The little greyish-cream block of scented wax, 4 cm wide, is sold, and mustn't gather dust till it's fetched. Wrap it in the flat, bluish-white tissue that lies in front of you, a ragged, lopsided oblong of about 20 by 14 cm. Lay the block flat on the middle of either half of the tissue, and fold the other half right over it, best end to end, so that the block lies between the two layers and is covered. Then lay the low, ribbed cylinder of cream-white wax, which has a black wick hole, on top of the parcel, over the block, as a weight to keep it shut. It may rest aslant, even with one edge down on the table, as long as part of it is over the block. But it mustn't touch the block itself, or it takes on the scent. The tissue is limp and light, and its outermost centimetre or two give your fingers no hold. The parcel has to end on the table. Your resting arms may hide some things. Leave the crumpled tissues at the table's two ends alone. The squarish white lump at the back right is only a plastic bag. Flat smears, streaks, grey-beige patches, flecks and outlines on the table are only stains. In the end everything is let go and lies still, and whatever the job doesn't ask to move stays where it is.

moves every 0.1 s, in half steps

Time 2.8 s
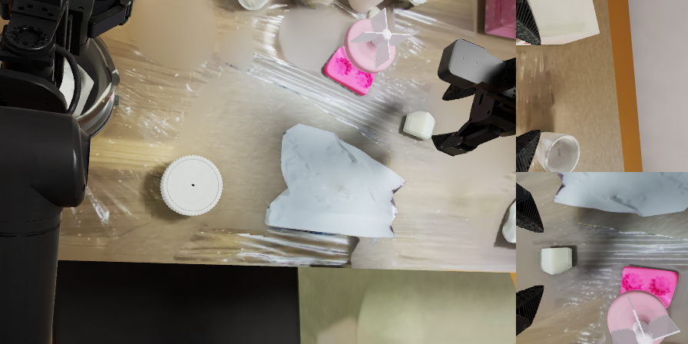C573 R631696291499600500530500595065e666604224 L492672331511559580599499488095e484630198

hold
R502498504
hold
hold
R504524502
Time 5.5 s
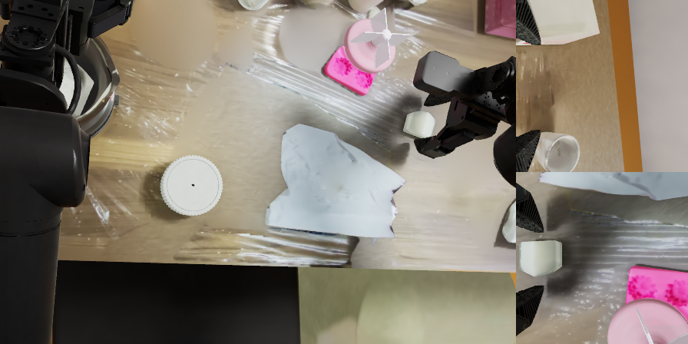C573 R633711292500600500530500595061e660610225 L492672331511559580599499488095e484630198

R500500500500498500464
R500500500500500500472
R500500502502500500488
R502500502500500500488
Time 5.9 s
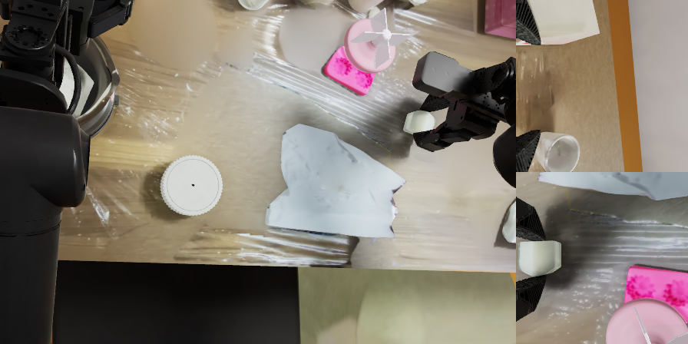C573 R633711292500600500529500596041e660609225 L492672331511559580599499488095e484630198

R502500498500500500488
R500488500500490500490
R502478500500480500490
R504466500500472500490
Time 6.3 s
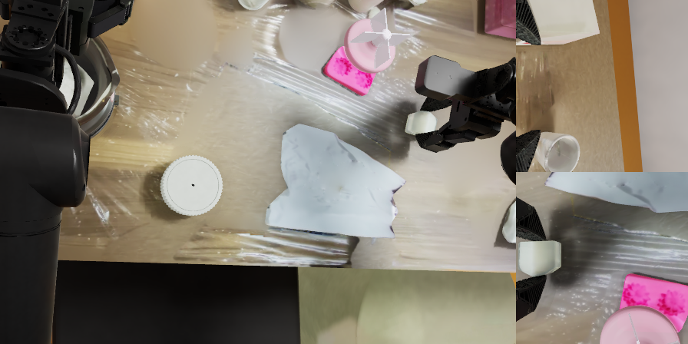C573 R632708291499600500520501598041e663607225 L492672331511559580599499488095e484630198

R504456502500466500490
R502458500502462498490
R498462496502462498490
R488474485500462500490
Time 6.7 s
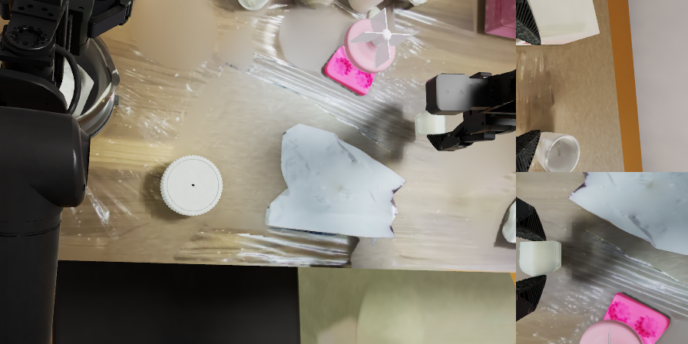C573 R631701291499600500493500600041e669599225 L492672331511559580599499488095e484630198

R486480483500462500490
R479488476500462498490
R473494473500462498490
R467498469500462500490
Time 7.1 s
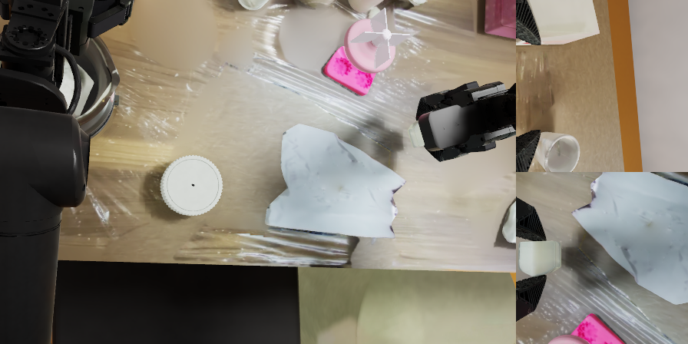C573 R626699286500600500466500594041e672595225 L492672331511559580599499488095e484630198

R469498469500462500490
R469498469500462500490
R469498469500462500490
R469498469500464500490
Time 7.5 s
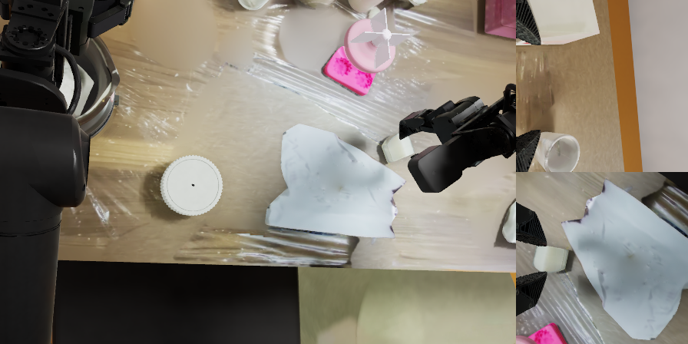C573 R619698279500600500441500581031e673594225 L492672331511559580599499488095e484630198

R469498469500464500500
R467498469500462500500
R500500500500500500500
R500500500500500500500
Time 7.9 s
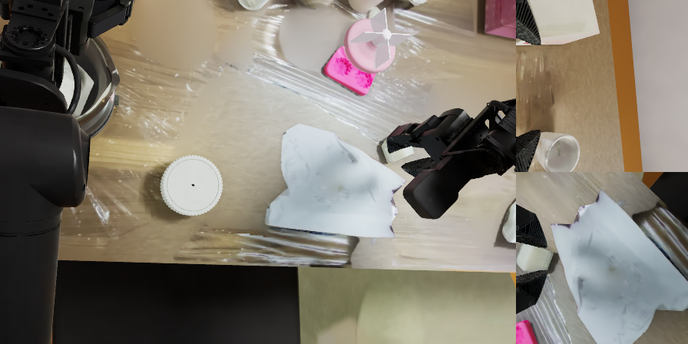C573 R615698276500600500430500572030e673593225 L492672331511559580599499488095e484630198

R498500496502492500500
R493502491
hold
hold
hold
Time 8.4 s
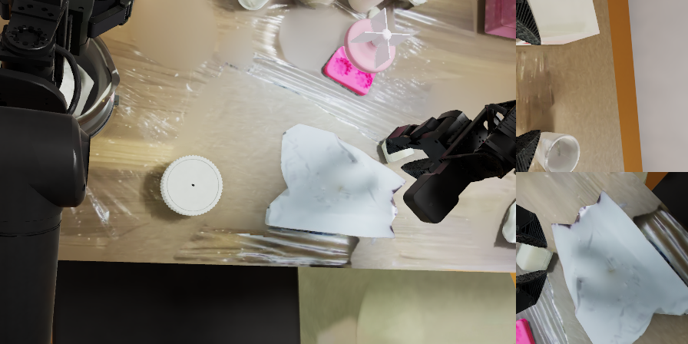C573 R615698275500600500428500570030e673593225 L492672331511559580599499488095e484630198

R505502506500508500534
R511506509500518500534
R516508514500526500526
R518510516498532500511
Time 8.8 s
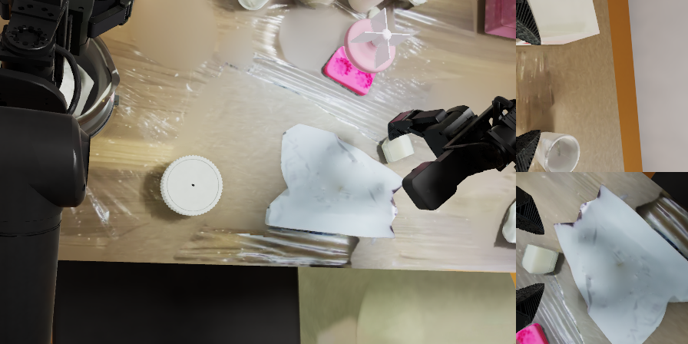C573 R617699278500600500439500579061e673594225 L492672331511559580599499488095e484630198

R518510518498536500500
R518512518500536500500
R515520512500532500500
R513526511500528500500
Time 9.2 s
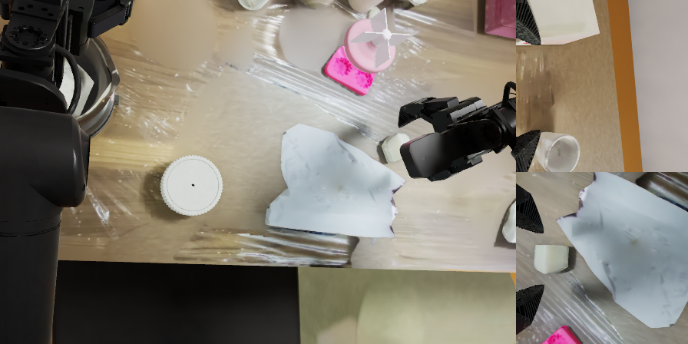C573 R621702281500600500460500592063e671598224 L492672331511559580599499488095e484630198

R507518505498516500500
R500518502
R498522500
R498520502
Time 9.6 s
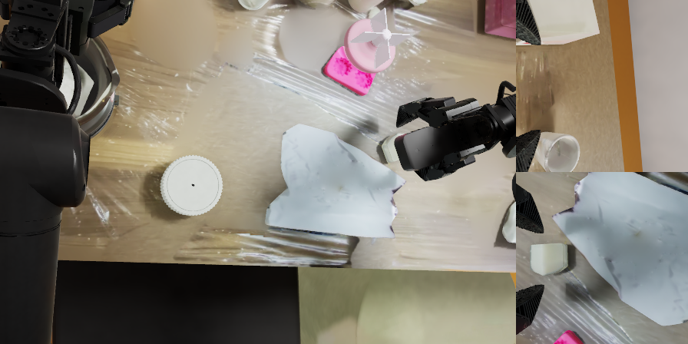C573 R622706281500600499465501594063e669600223 L492672331511559580599499488095e484630198

R498516502
R498516502
R498516502
R498516502
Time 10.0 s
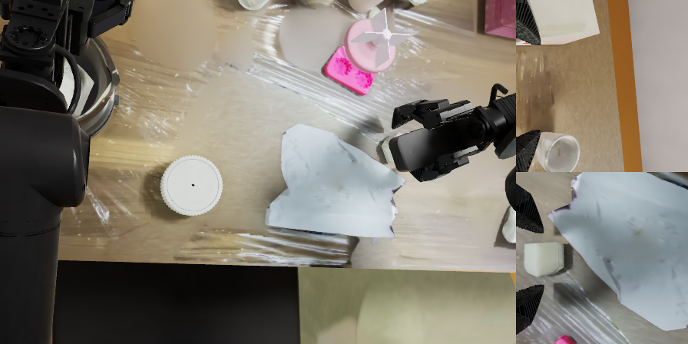C573 R622709282500600499465501594063e668602223 L492672331511559580599499488095e484630198

R500512502
R498506500
hold
hold
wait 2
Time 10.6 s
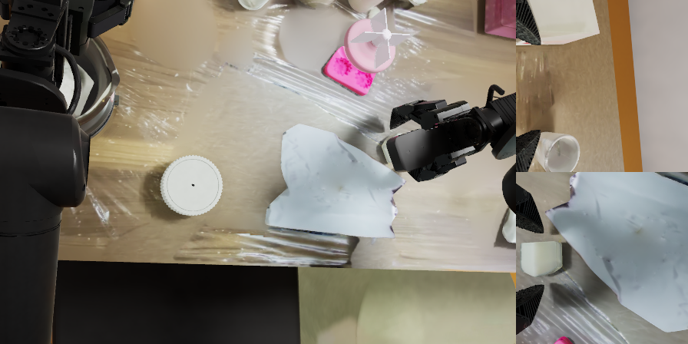C573 R622710282500600500465500594063e667603223 L492672331511559580599499488095e484630198

R500504502500498500463
R500506502502498500463
R500504502502500500471
R500502498500500500486
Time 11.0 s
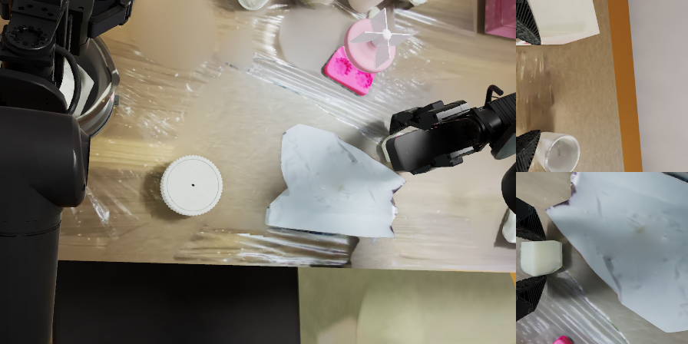C573 R622711282500600500464500593041e667602224 L492672331511559580599499488095e484630198

R500502498500500500486
R500502498500500500486
R500490498500492500490
R500478498500482500490
R500466498500470500490
R500458502500462500490
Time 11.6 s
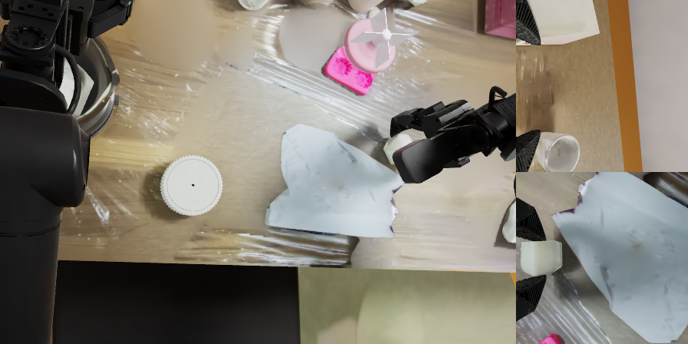C573 R621707281499600500449500586041e670599224 L492672331511559580599499488095e484630198

R495464494500462498490
R489472489502462498490
R476486478500460500490
R473494475500462500490
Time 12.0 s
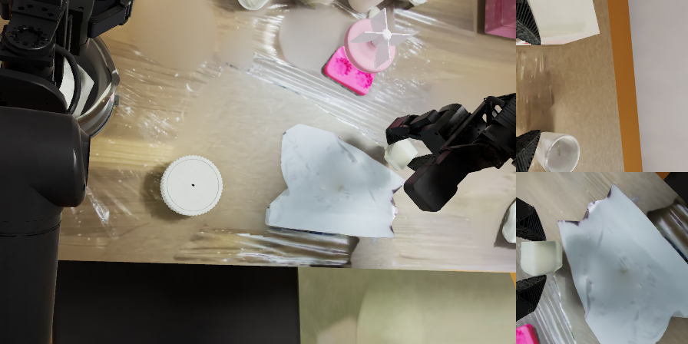C573 R617703278500600500427500568041e672595226 L492672331511559580599499488095e484630198

R469496471500462500490
R467496469500460500490
R467498471500462500490
R467498473500464500490
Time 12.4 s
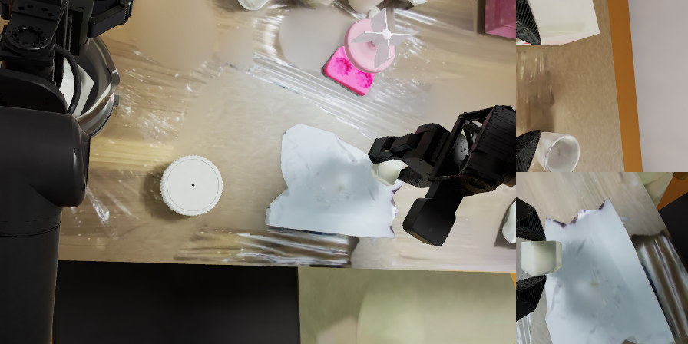C573 R611703271500600500411500545041e672595227 L492672331511559580599499488095e484630198

R478498484500478500490
R481498488500480500490
R480498486500476500490
R478500484500478500490
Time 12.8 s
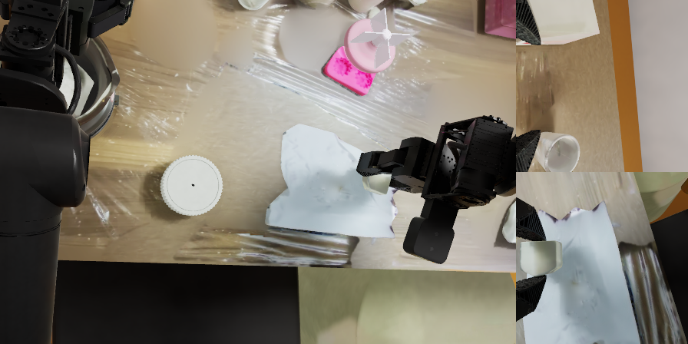C573 R607703268500600500405500530041e671597228 L492672331511559580599499488095e484630198

R487498491500486500490
R492504497500488500490
R496510500500486500490
R496514500500486500490
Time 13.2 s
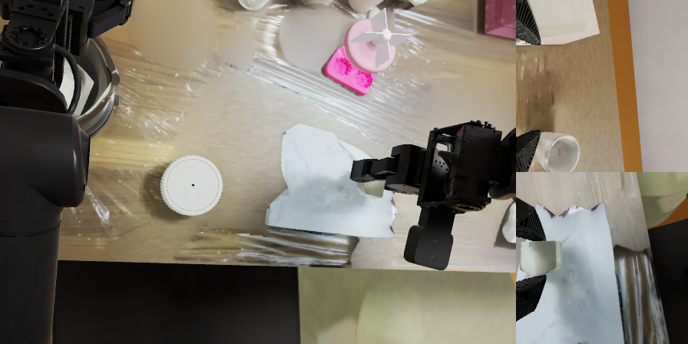C573 R605704266500600500402500520041e670598229 L492672331511559580599499488095e484630198

R498512502500486500490
R498512500500486500490
R498508502502490500490
R498504502
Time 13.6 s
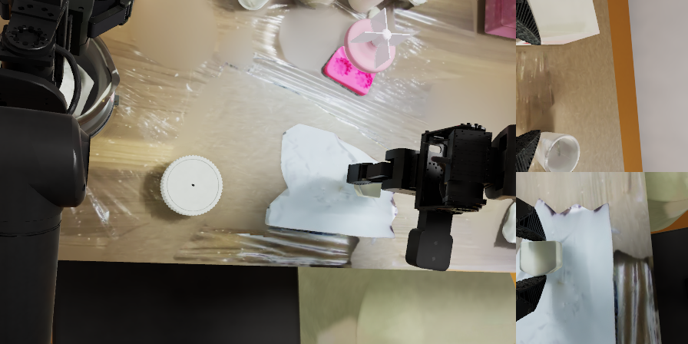C573 R605706266500600500401500512041e669599230 L492672331511559580599499488095e484630198

hold
hold
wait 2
R500504502
R502510502
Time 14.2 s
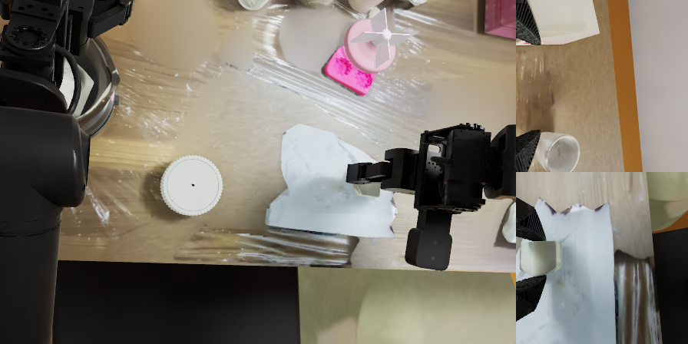C573 R605707267500600500401500512041e668599230 L492672331511559580599499488095e484630198

R502510500
R502512500
R502514500
R502512500
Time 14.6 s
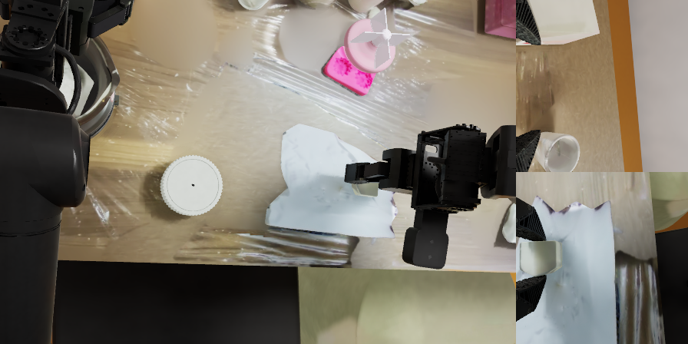C573 R605710267500600500401500512041e668600230 L492672331511559580599499488095e484630198

R502504498
R500500498
hold
hold
R500500500500500500514
